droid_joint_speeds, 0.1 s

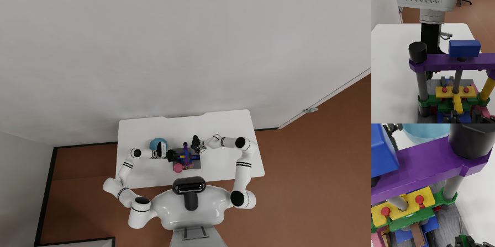R joints 80 78 -6 80 119 -23 154, 351 -81 104, 8 32 -94, 95 -31 -2, 10. L joints -25 -87 112 83 -98 -69 73, 293 73 174, -1 -72 -69, -100 1 1, 25. Camera 74 11 1396, 36 -2 -93, -10 -100 -1

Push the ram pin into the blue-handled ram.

[-0.20, -0.28, 0.11, 0.50, -0.16, 0.10, -0.40, 1.00, 0.00, 0.00, 0.00, 0.00, 0.00, 0.00, 0.00, 0.55]
